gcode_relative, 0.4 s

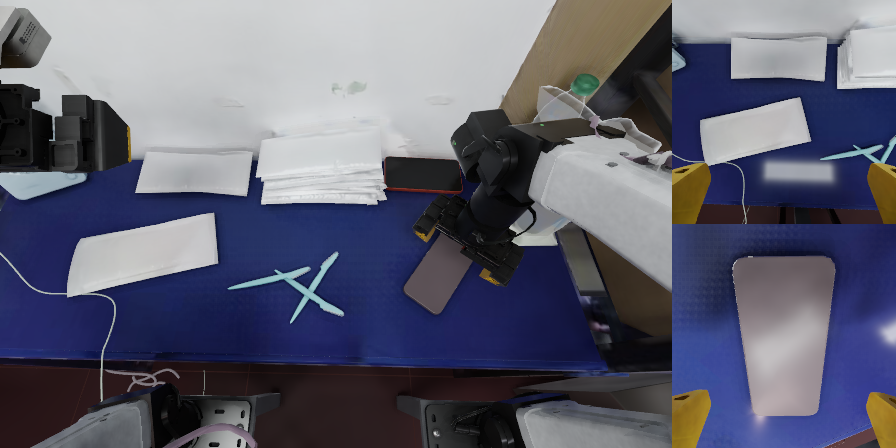R 253 -189 72, -2 -2 -100, -61 -79 2, 94. L 269 279 300, 47 1 -88, 3 -100 0, 94. Camera 63 0 544, 45 1 -89, 2 -100 -1

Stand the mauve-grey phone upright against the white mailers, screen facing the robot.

T1 G91 G1 X-0.7 Y0.6 Z-0.9
